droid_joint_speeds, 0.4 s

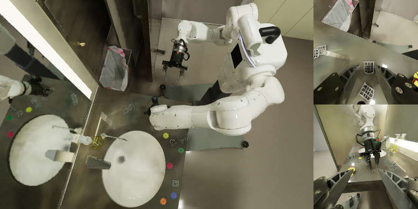R joints -100 -70 95 -129 6 35 69, 352 -7 137, 34 90 -28, 93 -36 0, 58. L joints 142 66 -105 -90 -88 -1 -41, 455 123 22, 3 -42 -91, -99 -13 2, 39. Camera 479 437 1071, -3 -31 -95, -100 10 0

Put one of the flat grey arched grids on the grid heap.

[-0.03, 0.04, 0.06, 0.01, 0.12, -0.05, -0.04, 0.32, 0.00, 0.00, 0.00, 0.00, 0.00, 0.00, 0.00, 0.55]
